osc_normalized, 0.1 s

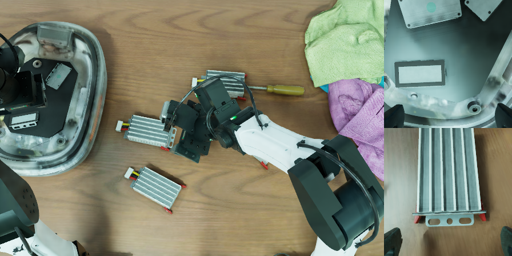R 319 52 39, 14 61 -78, 97 -24 -1, 83. L 344 373 159, 8 -3 -100, 19 -98 4, 75. Camera 30 27 906, 33 -1 -94, 0 -100 1

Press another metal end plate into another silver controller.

[0.000, 0.000, 0.000, 0.000, 0.000, 0.000, -0.86, -0.001, 0.019, -0.009, -0.002, 0.007, 0.003, -0.68]
